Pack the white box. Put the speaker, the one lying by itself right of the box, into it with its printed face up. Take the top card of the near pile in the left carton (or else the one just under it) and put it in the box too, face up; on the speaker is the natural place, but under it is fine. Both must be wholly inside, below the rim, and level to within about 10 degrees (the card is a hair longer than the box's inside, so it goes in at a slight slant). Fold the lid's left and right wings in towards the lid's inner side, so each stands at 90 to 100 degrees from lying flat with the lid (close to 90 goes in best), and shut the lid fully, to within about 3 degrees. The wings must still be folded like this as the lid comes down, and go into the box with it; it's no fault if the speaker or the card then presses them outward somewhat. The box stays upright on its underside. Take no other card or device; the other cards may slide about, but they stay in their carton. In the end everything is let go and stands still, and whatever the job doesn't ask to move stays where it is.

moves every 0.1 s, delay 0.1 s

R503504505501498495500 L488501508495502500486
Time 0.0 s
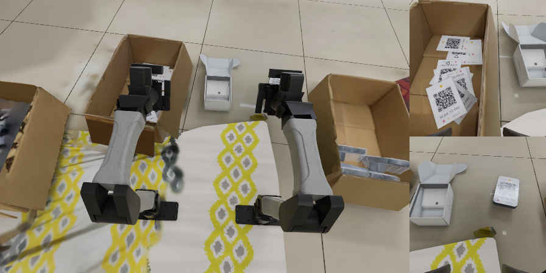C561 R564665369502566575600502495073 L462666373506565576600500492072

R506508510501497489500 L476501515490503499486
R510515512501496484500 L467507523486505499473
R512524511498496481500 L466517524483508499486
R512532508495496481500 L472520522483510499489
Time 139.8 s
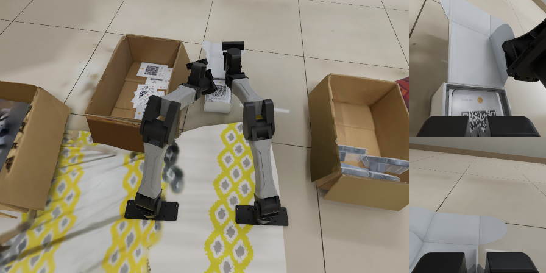C561 R540693460509524597599492492001 L521704425549549572582447480000

R491463479504500502500 L492511499498498503500
R489463478504500502500 L491512499498498503500
R489464477504499502500 L491512500498497503500
R489465477504499502500 L491512500498497503500
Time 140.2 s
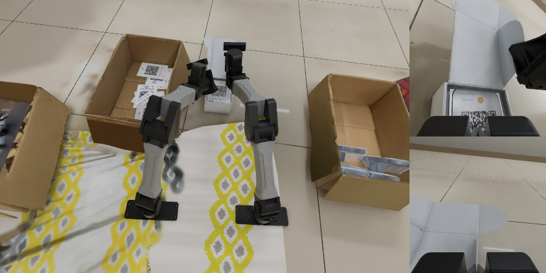C561 R541690455512524596599492490001 L521704424550549571582447480000

R489466477505499502500 L491512500498497503500
R489467477505499502500 L491511500498497503500
R489469476504499503500 L490512500498497503500
R489470475504499503500 L490511500498497503500
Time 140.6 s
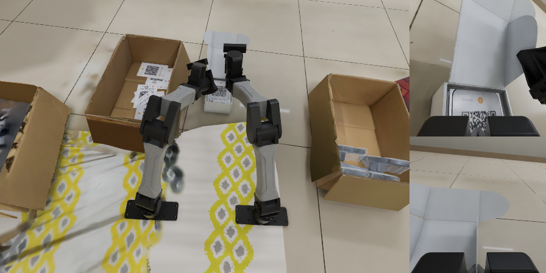C561 R540687448513524596599493488001 L521704424550549571582446480000

R489472475505499503500 L490512500498497503500
R490474476505499503500 L490511500498497503500
R490475477504498503500 L490512500498497503500
R490477479504498503500 L490511500498497503500
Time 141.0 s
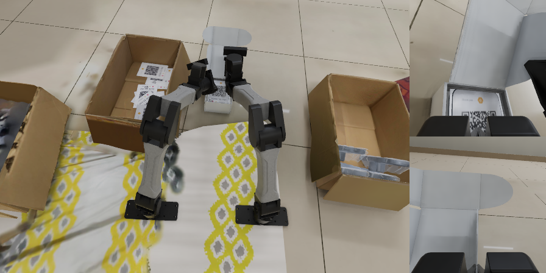C561 R540686443513524596599495487001 L521704424550549571582446480000

R491478482504498503500 L490512500498497503500
R491478487504498502500 L490512500498497503500
R491478487504498502500 L490512500498497503500
R491479486504498502500 L490512500498497503500
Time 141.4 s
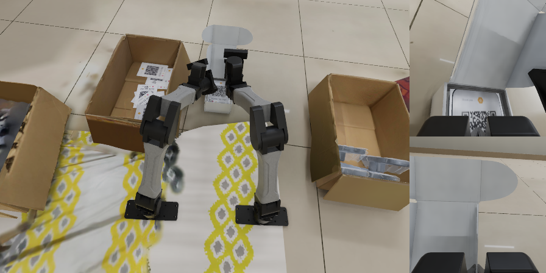C561 R539686440513524596599496487001 L521704424550549571582446480000

R491480485504498502500 L490512500498497503500
R491480485504498502500 L490512500498497503500
R491480487504498502500 L490512500498497503500
R491479490504498502500 L490512500498497503500
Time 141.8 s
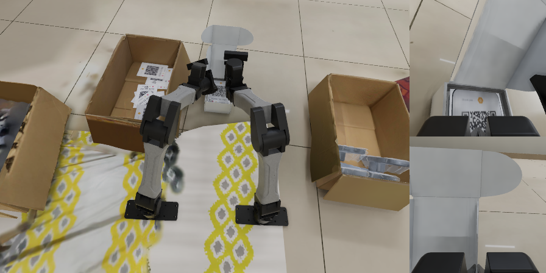C561 R539686437513524596599497487001 L521704424550549571582446480000

R491479492504498502500 L490512500498497503500
R492479493504498501500 L490512500498497503500
R492479493504498501500 L490512500498497503500
R492479493504498501500 L490512500498497503500
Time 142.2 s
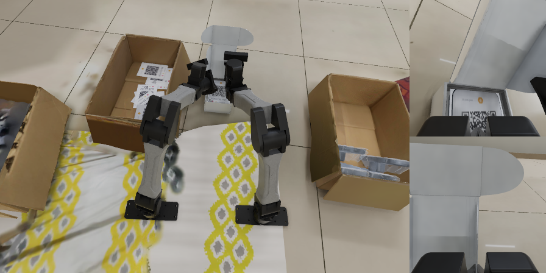C561 R539686436513525596599497487001 L521704424550549571582446480000

R492479495505499502500 L490512500498497503500
R493479497505499502500 L490512500498497503500
R493479499505498502500 L490512500498497503500
R494479501505498502500 L490511500498497503500
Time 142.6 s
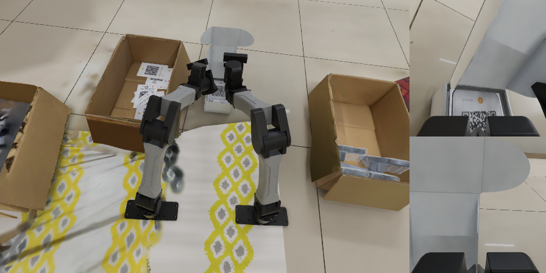C561 R539687435514525596599496487001 L521704424550549571582446480000

R494479501505498502500 L490512500498497503500
R494480502505498502500 L490512500498497503500
R495480502504498501500 L490512500498497503500
R495481502504498501500 L490512500498497503500
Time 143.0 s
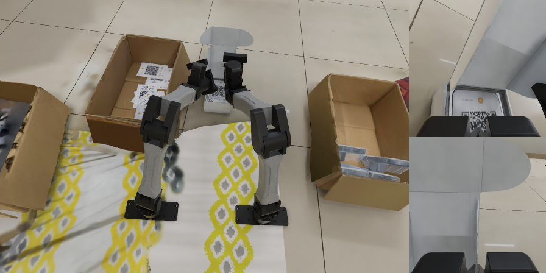C561 R538686435513525596599496487001 L521703424550549571582446480000

R496482502504499501500 L491512500498498503500
R497486502503499501500 L491513499498498503500
R498489503503499502500 L491514499498498503500
R498490503503499502500 L491514499497498503500
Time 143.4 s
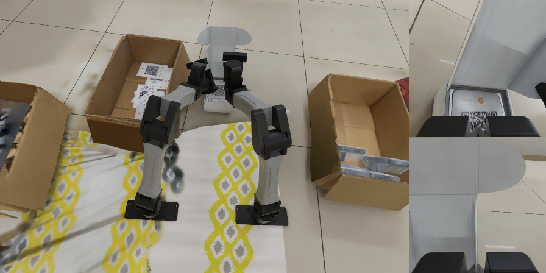C561 R538684434513524596599496488001 L521703425549549572582446480000

R498490503503499502500 L491514498497498503500
R498491502 L492514499498498503500
R499492502 L492515498497498503500
R499492502 L492515498497498503500
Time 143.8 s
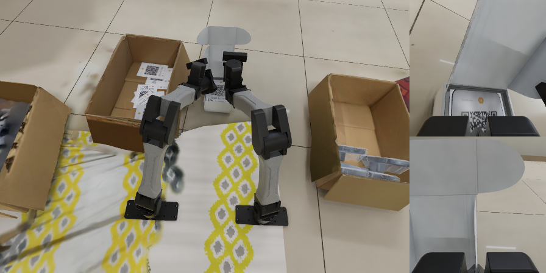C561 R537684435512523597599497489001 L521703425549549572582446480000

R500493502 L492515498497498504500
R500494502 L492515498497498504500
R500494501 L492515498497498503500
R501495501 L492515497497498503500
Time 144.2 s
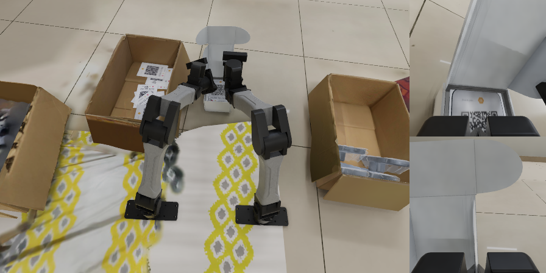C561 R537683435511522597599497489001 L521702425549549572582447480000

R501496501 L492516497497498503500
R501496501 L492516497497498503500
R501496501 L493516497497498503500
R502498501 L492517497497498504500
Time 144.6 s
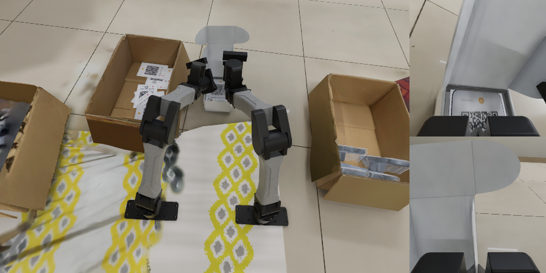C561 R537683435511522597599497490002 L521702425549548573582447480000

R502498501 L492517496496498504500
R501498501 L492517496496498504500
R502499501 L493516497497498503500
R501498501 L493516497497498503500
R502499501 L492517496496498504500
R502499501 L492517496496498504500
L492517496496498503500
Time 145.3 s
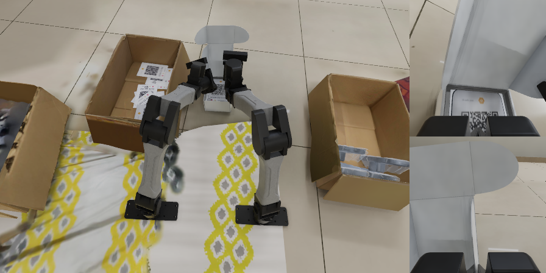C561 R537682435510521597599498490002 L521702425549548573582447480000

L493516497497498503500
L493517496496498504500
L492517496496498504500
L492517496496498504500
L493517496497499503500
R502501500 L493517496497499503500
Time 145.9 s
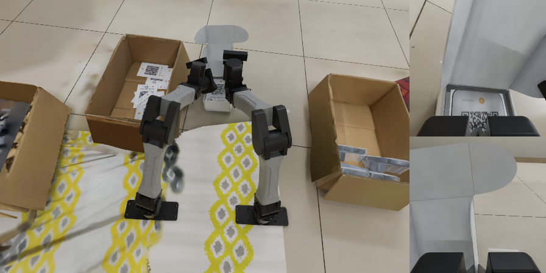C561 R537682435510521597599498490002 L521702425549548573582447480000

L492518496496498504500
R502502500 L492518496496499504500
R502502500 L492518496496499504500
R503505500499502499498 L493517496496498504500
R504508499 L493517496496498503500
R505511499499503499498 L493517496496499503500
R506515499499503499498 L492517496496499504500
R505516498498502499497 L492518496496499504500
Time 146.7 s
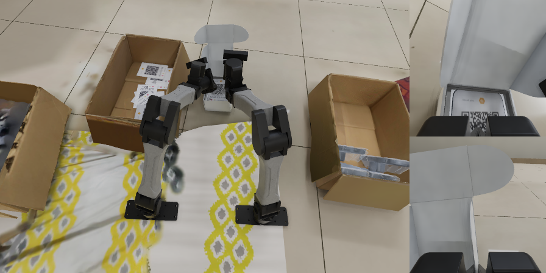C561 R537680436511519597599499489003 L521702425549548573582446480000

R506522497497502499514 L492518496496498504500
R507527496496503499496 L492518496496498504500
R507530495495503498495 L492519496496498504500
R508558494487502495495 L492512497498499503500
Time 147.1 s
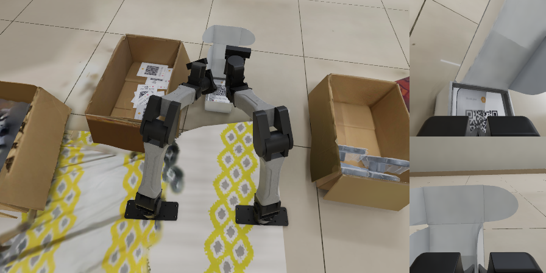C561 R538666436513505599599507486000 L521703425549549572582447481000

R507583495481501492500 L492512496498499503500
R508599496477501491500 L492512496498499503500
R508600496476502490500 L492512496498499503500
R508600496476501490500 L492512497498499503500
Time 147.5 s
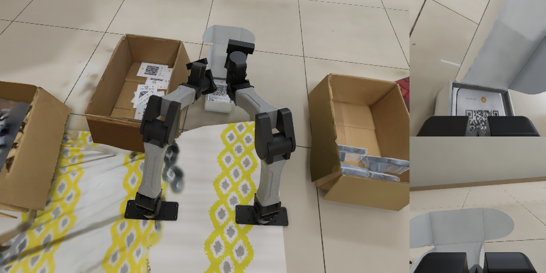C561 R537662436513501599599509487000 L521704425549549572582447481000

R508600496476501490500 L492511497498499503500
R508600496476501490500 L493511496498499503500
R508594497479501491500 L493511496498499503500
R507588497481501492500 L492511497498499503500
R505576498483501492500 L492511497498499503500
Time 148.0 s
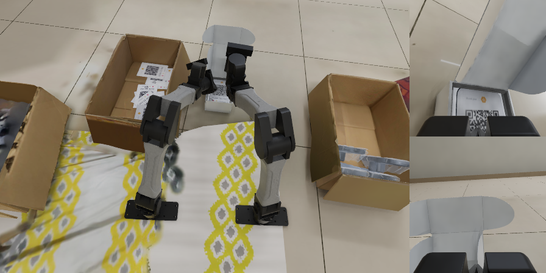C561 R538673435513511598599505486000 L521704425549549572582447481000

R504556499489501494500 L493511496498499503500
R503531500495501497500 L492511496498499503500
R502511500 L492511497498499503500
R502499502 L492512496498499503500
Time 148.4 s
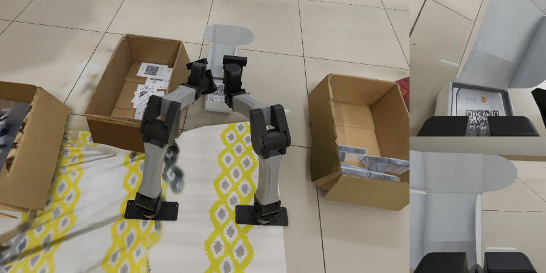C561 R538687434514521597599498486000 L521704425549549572582447481000

R502498501 L493511496498499503500
R502499501 L492512496497499503500
R502499501 L492511497498499503500
R502500501 L492511497498499503500
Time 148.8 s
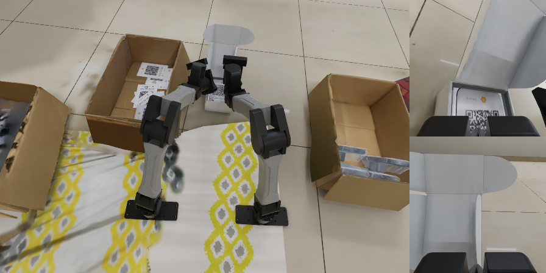C561 R538687434514520597599499486000 L521704425549549572582447481000

R502501500 L492511497498499503500
R502501500 L492511496498499503500
R502502500 L492511497498499503500
R501502500 L492512496497499503500
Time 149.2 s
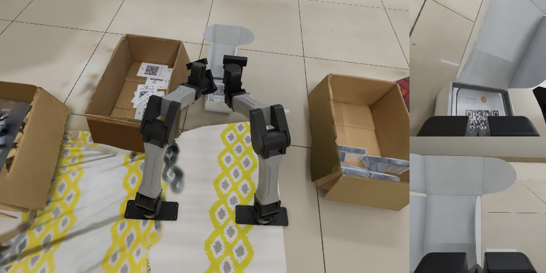C561 R538687434514520597599499486000 L521704425549549572582447481000

L493511496498499503500
L492511497498499503500
L492511497498499503500
R501501500499500500537 L492511497498499503500
R500501500499500500537 L492511496498499503500
R500501501500500500528 L492511497498499503500
R501501501500500500506 L492511496497499503500
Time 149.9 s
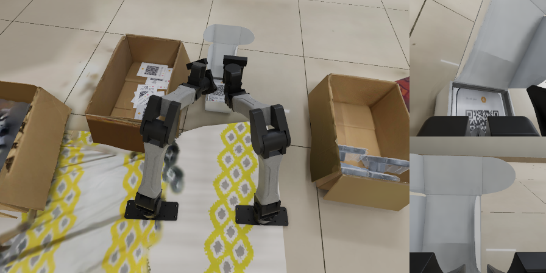C561 R538687434514520597599499486039 L521704425549549572582447481000

L492511497498499503500
L493511497498499503500
L492511496498499503500
L492511497498499503500
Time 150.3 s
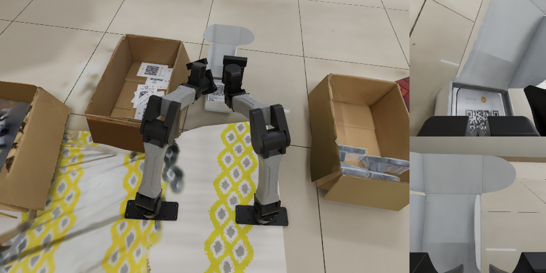C561 R538687434514520597599499486036 L521704425549549572582447481000

L492512496497499503500
R501494506496501500500 L492511496498499503500
R502489511492501500500 L492511497498499503500
R501478519492502501500 L492511497498499503500
R500465523496503503500 L492511496497499503500
R499462524497503504500 L493511496498499503500
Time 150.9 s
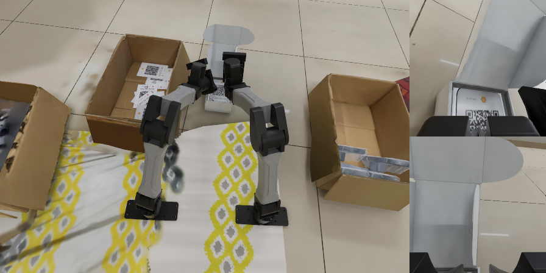C561 R540688437517536592598492485036 L521704425549549572582447481000

R499466523496503504500 L493511497498499503500
R500470522494503504500 L492511497498499503500
R500473522494503504500 L492511496498499503500
R498476517499502505500 L492511496498499503500
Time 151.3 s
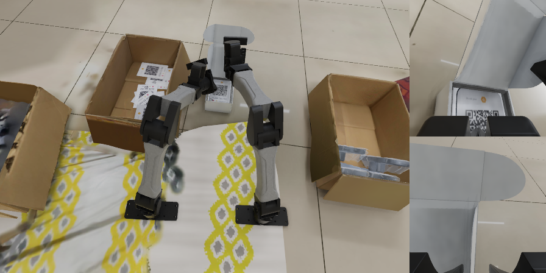C561 R541682442520549585598489483036 L521704425549549572582447481000

R496481512504501505500 L492511497498499503500
R495487505504500504500 L492511496497499503500
R494490503503500504500 L493511496497499503500
R495491503503500504500 L493511497498499503500
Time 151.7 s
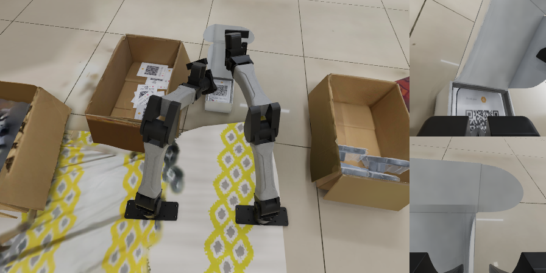C561 R542679445521548585598490481036 L521704425549549572582447481000

R495491503503500504500 L493510497498499503500
R495492502502499503500 L492511497498499503500
R496493501 L492511497498499503500
R497496500 L492512497497499503500
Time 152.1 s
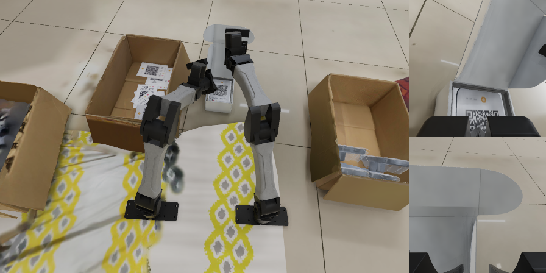C561 R541677445519546587598494481036 L521704425549549572582447481000

L492511497498499503500
L492511497498499503500
L492511497498499503500
L492511497498499503500
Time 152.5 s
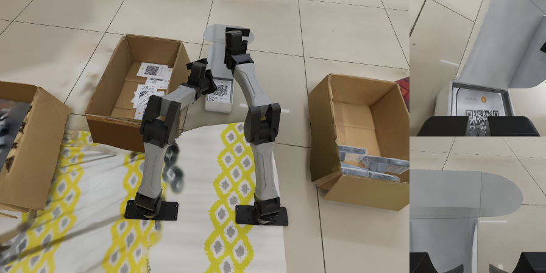C561 R541677445519546587598494482036 L521704425549549572582447481000

R501501500500500499478 L492511496498499503500
R502500500500500500478 L492511497498499503500
R502501500500500499476 L492512496497499503500
R503500500500500499493 L492511497498499503500
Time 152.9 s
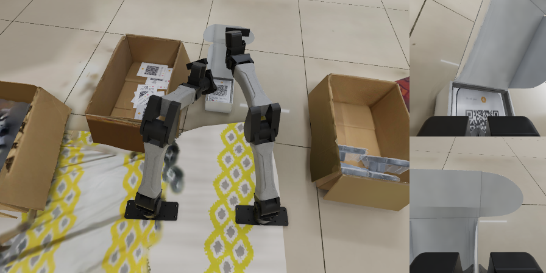C561 R541677445519547587598494482002 L521704425549549572582447481000

R503501500 L492511497498499503500
R502501499 L492512496497499503500
R502501499 L492511496498499503500
R503501499 L493511497498499503500
R503501499 L493511496497499503500
R502501499 L492511496497499503500
